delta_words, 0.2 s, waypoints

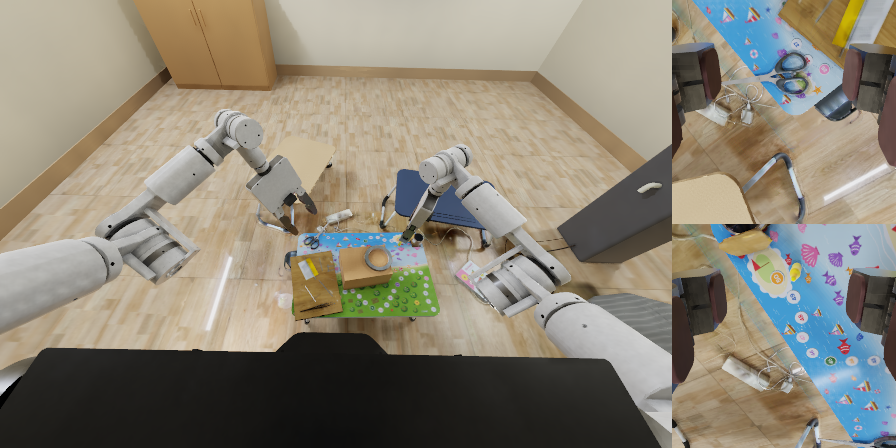R 333 828 582, -3 99 14, -53 11 -84, 101. L -119 737 557, 33 94 4, -65 26 -72, 101. Base. Camera 965, 1 80 59, 100 -2 0

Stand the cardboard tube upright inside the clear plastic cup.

R right 80 down 36 away 19 tipaway 2 cw 3 tipright 2 close 1 L right 0 tipaway 0 close 1 B500500498
